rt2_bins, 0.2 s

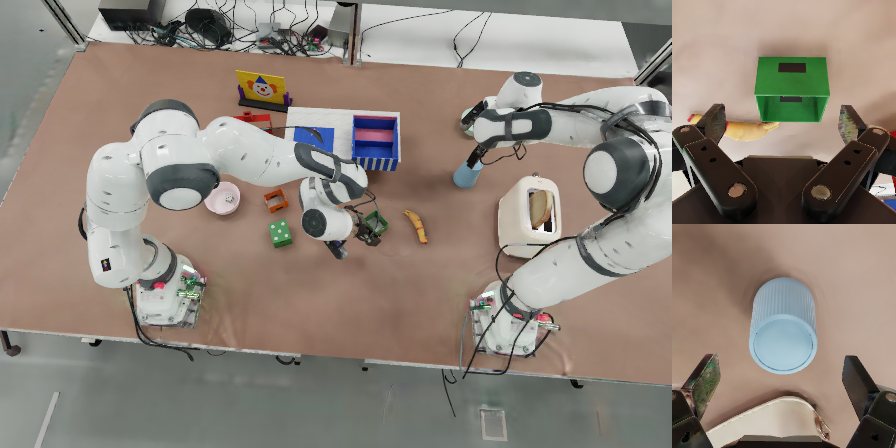R 451 -438 134, -1 -1 -100, 80 -60 -1, 85. L 204 -94 71, 37 -45 -81, 75 66 -2, 85. Camera -292 -4 1190, 40 2 -92, 8 -100 2

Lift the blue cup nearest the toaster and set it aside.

0 128 128 128 128 128 128 0 128 128 128 128 128 128 0
